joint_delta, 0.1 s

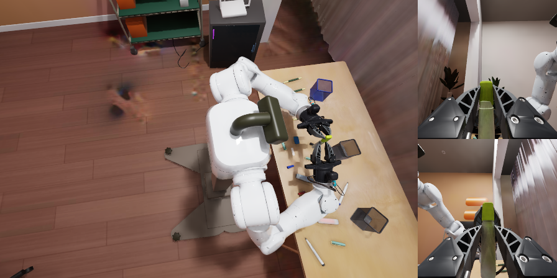R joints -77 -65 63 -79 59 -17 78, 367 0 259, -1 86 51, 100 1 1, 24. L joints 63 -47 -37 -87 -78 -32 -67, 367 13 299, 1 -86 52, -100 -2 -2, 24. Camera -130 -199 1060, 4 33 -94, 99 -13 0

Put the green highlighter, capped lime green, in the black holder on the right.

R500500500500501500500476 L501499501504501498499476
